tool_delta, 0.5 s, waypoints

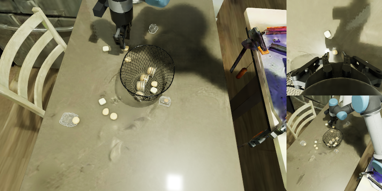R -67 542 520, 0 100 0, 29 0 96, 46. Camera 591, 1 89 46, 100 -1 0

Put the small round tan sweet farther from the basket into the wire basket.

R498499524500500500501
